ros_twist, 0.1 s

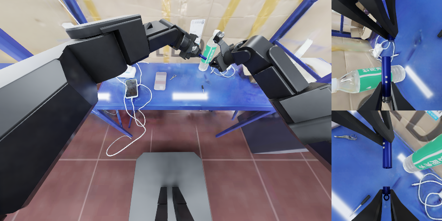R 657 -212 148, 63 29 -72, 64 -72 27, 11. L 715 -151 160, 12 -84 -53, -36 46 -81, 11. Base. Camera 218 29 446, 49 0 -87, -1 -100 0

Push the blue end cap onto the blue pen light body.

right_twist: {linear: {x: 0.000, y: 0.000, z: 0.000}, angular: {x: 0.00, y: 0.00, z: 0.00}}
right_gripper: {position: 0.000}
left_twist: {linear: {x: 0.011, y: 0.009, z: -0.008}, angular: {x: 0.02, y: 0.00, z: 0.03}}
left_gripper: {position: 0.000}
cmd_vel: {linear: {x: 0.000, y: 0.000}, angular: {z: 0.00}}
